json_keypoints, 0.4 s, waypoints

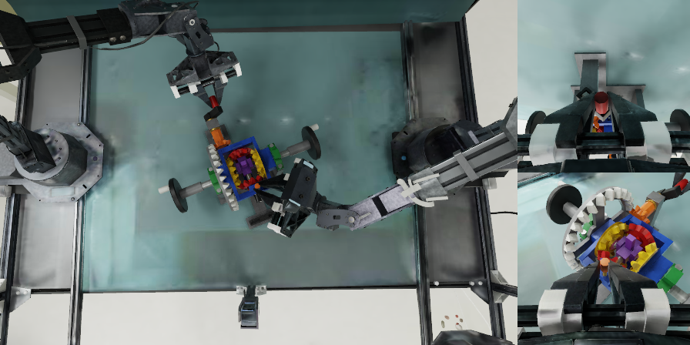R -88 -28 148, 31 78 -54, 91 -40 -6, 10. L 122 80 111, -40 -14 -90, 36 -93 -1, 13. Camera -161 -10 797, 16 -2 -99, -2 -100 2
{"right": {"points": [-124.6, -122.1, 213.2, -101.3, -22.0, 149.4, -73.9, -34.0, 147.6]}, "left": {"points": [170.1, 96.9, 219.2, 127.4, 64.8, 110.5, 115.8, 95.3, 111.0]}}

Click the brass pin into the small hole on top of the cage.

{"right": {"points": [-126.0, -121.3, 206.0, -97.9, -23.6, 141.5, -79.7, -31.7, 140.3]}, "left": {"points": [170.1, 96.8, 219.2, 126.8, 66.5, 110.5, 116.4, 93.6, 111.0]}}
